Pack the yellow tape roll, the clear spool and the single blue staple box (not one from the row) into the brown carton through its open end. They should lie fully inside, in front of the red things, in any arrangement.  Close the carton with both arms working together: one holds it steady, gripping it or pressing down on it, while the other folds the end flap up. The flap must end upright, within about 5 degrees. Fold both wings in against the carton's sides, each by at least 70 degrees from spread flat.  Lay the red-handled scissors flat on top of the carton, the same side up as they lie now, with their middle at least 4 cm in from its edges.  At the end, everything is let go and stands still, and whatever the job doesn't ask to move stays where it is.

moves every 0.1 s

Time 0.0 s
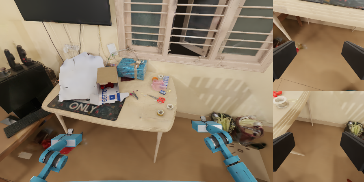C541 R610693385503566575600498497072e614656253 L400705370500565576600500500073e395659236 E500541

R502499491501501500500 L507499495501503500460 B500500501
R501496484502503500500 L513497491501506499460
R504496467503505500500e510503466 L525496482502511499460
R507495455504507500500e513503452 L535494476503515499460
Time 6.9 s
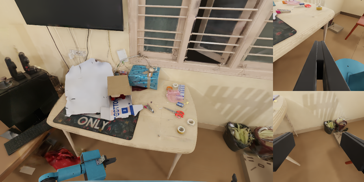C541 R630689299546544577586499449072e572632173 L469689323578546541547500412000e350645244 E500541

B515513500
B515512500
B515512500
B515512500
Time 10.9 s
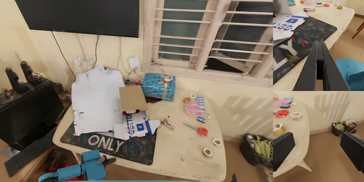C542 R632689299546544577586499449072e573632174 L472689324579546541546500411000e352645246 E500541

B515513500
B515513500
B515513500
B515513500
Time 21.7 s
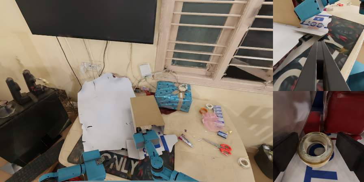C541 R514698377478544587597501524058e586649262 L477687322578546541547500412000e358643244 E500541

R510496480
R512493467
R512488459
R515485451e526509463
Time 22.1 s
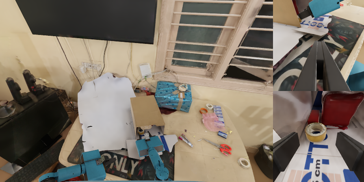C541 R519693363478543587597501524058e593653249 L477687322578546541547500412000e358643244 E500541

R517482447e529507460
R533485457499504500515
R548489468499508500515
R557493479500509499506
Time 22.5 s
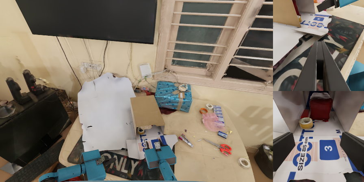C541 R534687347485544588599501517072e605654234 L477687322578546541547500412000e358643244 E500541

R560495486500510499500
R562495488500510500500
R561495488500510500500
R562496487500510500500
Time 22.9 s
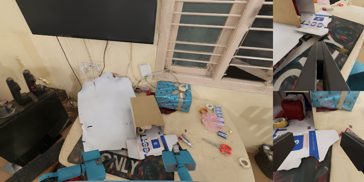C541 R560684342498544590600500502072e616653223 L477687322578546541547500412000e358643244 E500541

R560496485500510500500
R560497483499511500500
R560498481499511500500
R559499479500511500500
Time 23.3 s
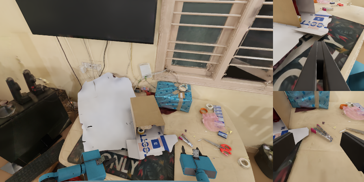C541 R585683335513544589599501486072e626649212 L477687322578546541547500412000e358643244 E500541

R559500478500512499500e514488470
R558500477500512499500e512487471
R558500476500512500500
R558500476499512500500
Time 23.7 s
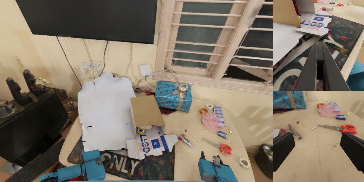C541 R610683326529544585595500468072e633643201 L477687322578546541547500412000e358643244 E500541

R558500477499512500500
R558500477500512500500
R558500476500512499500
R557501478500512499500
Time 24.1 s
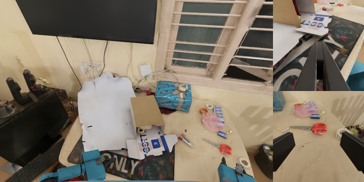C541 R635683316544544578587500451072e639638193 L477687322578546541547500412000e358643244 E500541

R557502479500513500500
R549508490500509500500
R540513502500504500500
R525513509
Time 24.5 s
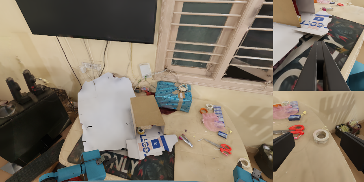C541 R653687313552544573581500442072e644634191 L477687322578546541547500412000e358643244 E500541

R514512512e499506510
R506507507e496505505
R502502502
hold
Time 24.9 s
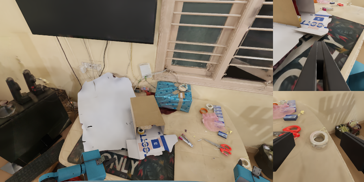C541 R656689316552544573581500442072e645635194 L477687322578546541547500412000e358643244 E500541

hold
R505508505
R511516511
R513517513
R511516513
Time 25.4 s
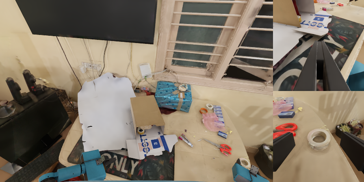C541 R659696320552545573581501442072e645637198 L477687322578546541547500412000e358643244 E500541

R509514512
R508513511
R508512510
R508511510
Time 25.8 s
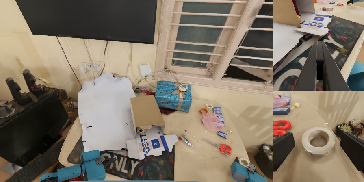C541 R663702324552545573581501442072e645639202 L477687322578546541547500412000e358643244 E500541

R504505506500501499472
R501501502500501499472
R500500501500500500483
R500500500500500500494
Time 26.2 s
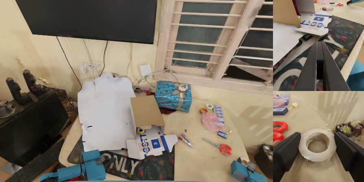C541 R664702325553544573581500441050e646640204 L477687322578546541547500412000e358643244 E500541

R500500500500500500495
R500500500500500500495
R500500500500500500505
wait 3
R500488500
R500477500
R486472503500497500500
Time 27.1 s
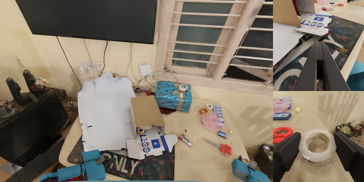C541 R663696326552544573581500442049e646639203 L477687322578546541547500412000e358643244 E500541

R472471505500495500500
R455481508500493501500
R443492510500491501500
R438495512500489500500
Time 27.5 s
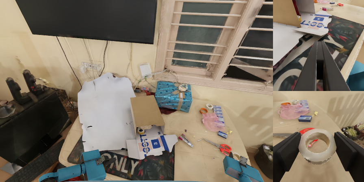C541 R644689329544544578588499452049e642641203 L477687322578546541547500412000e358643244 E500541

R438494512500489500500
R438494511500490501500
R437494511500490501500e475512508
R437494512500490500500e474512509
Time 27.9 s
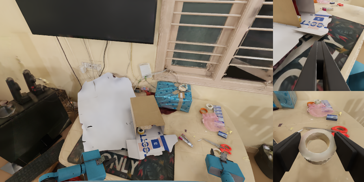C541 R618687334531545584594499466049e634645206 L477687322578546541547500412000e358643244 E500541

R437494512501490501500
R437495511501489501500
R438495509500489500500
R437496506500490500500
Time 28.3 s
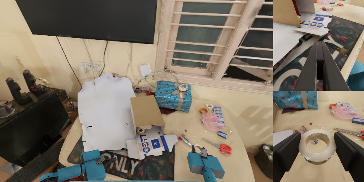C541 R591684338517544588598500481049e625649211 L477687322578546541547500412000e358643244 E500541

R436497504500490501500
R436498500500489501500
R437499497500489500500
R437501496500489500500
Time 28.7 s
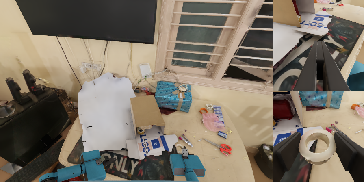C541 R565684337503545589600500497049e615652216 L477687322578546541547500412000e358643244 E500541

R436501496500488500500
R447504504500491500500
R458506512500494500500e476504516
R476506517500496500500e483503516
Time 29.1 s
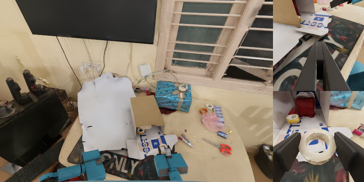C541 R544686340491545589600500509049e607653221 L477687322578546541547500412000e358643244 E500541

R492506519
R499503512
R500500504
hold
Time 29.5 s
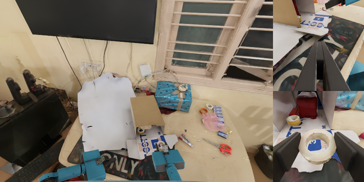C541 R543687344491544589599500510049e605654226 L477687322578546541547500412000e358643244 E500541

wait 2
R499503509
R498507519
R497510533501501500500
R496514542
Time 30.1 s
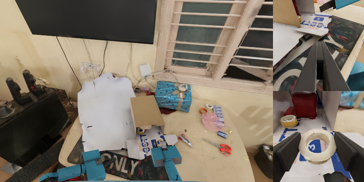C541 R542692353491544589600500510049e603654233 L477687322578546541547500412000e358643244 E500541

R496512541
R497510537
R497508534
R497507533
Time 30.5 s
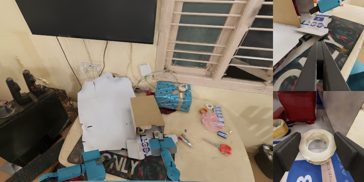C541 R541697369492544589600500510049e599654247 L477687322578546541547500412000e358643244 E500541

R498506528
R498505523
R498504518e499495522
R498503515e501495520
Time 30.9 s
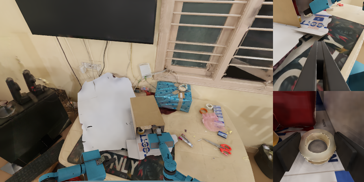C541 R539699378492544589600501509049e597652256 L477687322578546541547500412000e358643244 E500541

R498502513
R499503513
R500502508500501501514
R500500502500501500506
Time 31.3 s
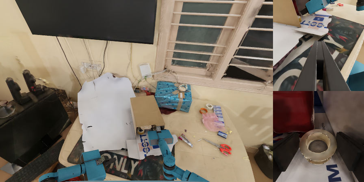C541 R540699382492543590600500509057e597651261 L477687322578546541547500412000e358643244 E500541

hold
hold
hold
hold
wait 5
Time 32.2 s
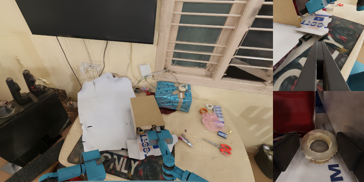C541 R539699382492543590600500508056e597651260 L477687322578546541547500412000e358643244 E500541

R504498489
R507496477
R505491464
R506487455
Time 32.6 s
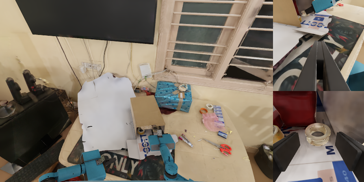C541 R540696371492543590600500509056e601653250 L477687322578546541547500412000e358643244 E500541

R509484447
R513481442
R530485451499495501506
R545489461499490500506
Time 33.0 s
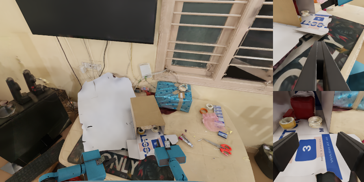C541 R549689350487544589599501514060e614653231 L477687322578546541547500412000e358643244 E500541

R559491472500489499500
R561492477500489500500
R565495485500490499500
R566496492500490499500
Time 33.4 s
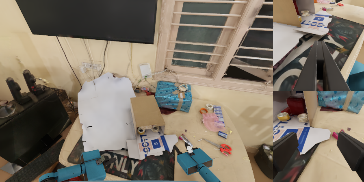C541 R574685342472544586595502530062e646643222 L477687322578546541547500412000e358643244 E500541

R568497499500491499500
R568499504500493498500
R567499508500493498500
R566499510500493499500
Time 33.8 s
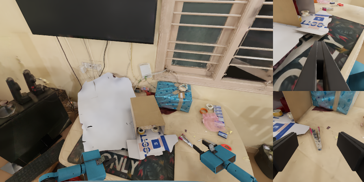C541 R601684344461543581591501542062e664631218 L477687322578546541547500412000e358643244 E500541

R567500511500494499500e511489490
R566500511500494500500
R566499512500494500500
R566498512501494499500
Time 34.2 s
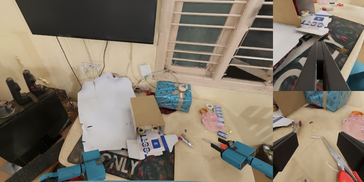C541 R627685347453544577586502552062e669627218 L477687322578546541547500412000e358643244 E500541

R566498512501494499500e519486522
R566498512500494500500e521484529
R565498512500493499500
R565498514500493499500
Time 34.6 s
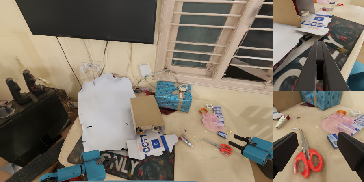C541 R655685352445544571580501561062e675623231 L477687322578546541547500412000e358643244 E500541

R550504519500495500500
R536510524501496500500
R511512521
R495511519
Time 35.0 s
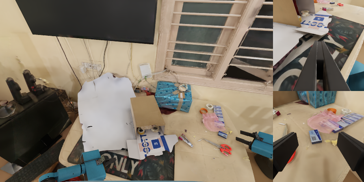C541 R667688360442543569577500564062e674623250 L477687322578546541547500412000e358643244 E500541

R493508508
R497501503
hold
hold
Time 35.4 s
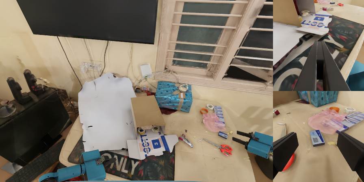C541 R665690361442543569576501564062e671625253 L477687322578546541547500412000e358643244 E500541

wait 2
R496509503
R492518506
R489518509
R489515510
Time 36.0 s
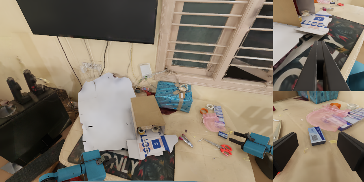C541 R663696363442544569577500564062e668627258 L477687322578546541547500412000e358643244 E500541

R490514509
R491513509
R492511510
R492510510
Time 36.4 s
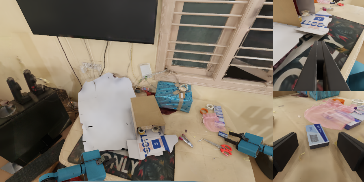C541 R660702367442544569577500564062e663629265 L477687322578546541547500412000e358643244 E500541

R495505506500501500465e494502506
R498501502500501500465e500501497
R500500499500500500477
R500500500500500500490
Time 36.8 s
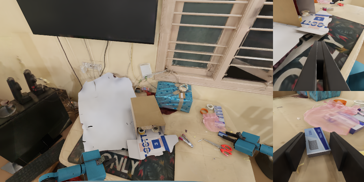C541 R657702369442543569577500564037e661629267 L477687322578546541547500412000e358643244 E500541

R500500500500500500491
R500500500500500500491
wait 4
R501496490
R503492481
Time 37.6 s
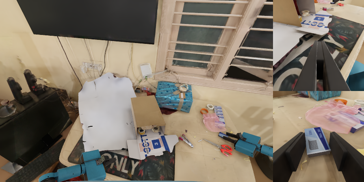C541 R657701366442543569577500564037e663629261 L477687322578546541547500412000e358643244 E500541

R504481476
R502469479
R480472479500502499490
R459481479499505499490
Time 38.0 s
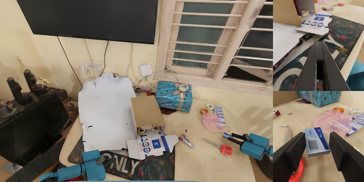C541 R654690358445544571579500561035e672626240 L477687322578546541547500412000e358643244 E500541

R443489478499506500490
R439495480500507501494
R437497481500507501500
R436496482500507501500
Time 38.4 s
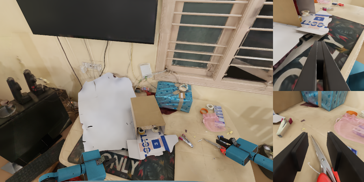C541 R629687352454544577586499551029e670628223 L477687322578546541547500412000e358643244 E500541

R500500500500500500500
R500500500500500500500
R494496501501504499500
R486500495
